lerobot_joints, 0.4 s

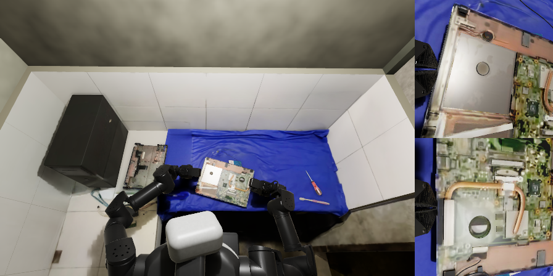R joints 4 -40 4 -105 26 22 70, 412 -322 49, 27 32 -91, 95 -27 18, 0. L joints -44 32 -65 -88 -3 29 -43, 504 15 48, 23 -52 -82, -95 5 -30, 0. Camera 80 -48 1343, 47 1 -88, 2 -100 0
{"right_j1.pos": 3.6, "right_j2.pos": -40.5, "right_j3.pos": 3.7, "right_j4.pos": -104.9, "right_j5.pos": 26.1, "right_j6.pos": 21.7, "right_j7.pos": 70.2, "right_grip.pos": 0, "left_j1.pos": -43.8, "left_j2.pos": 31.6, "left_j3.pos": -65.0, "left_j4.pos": -87.5, "left_j5.pos": -3.3, "left_j6.pos": 28.5, "left_j7.pos": -43.3, "left_grip.pos": 0}

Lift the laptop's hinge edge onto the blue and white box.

{"right_j1.pos": -0.9, "right_j2.pos": -41.1, "right_j3.pos": 4.2, "right_j4.pos": -98.3, "right_j5.pos": 22.7, "right_j6.pos": 13.5, "right_j7.pos": 70.8, "right_grip.pos": 0, "left_j1.pos": -42.3, "left_j2.pos": 29.0, "left_j3.pos": -64.8, "left_j4.pos": -92.0, "left_j5.pos": -2.6, "left_j6.pos": 32.4, "left_j7.pos": -41.2, "left_grip.pos": 0}
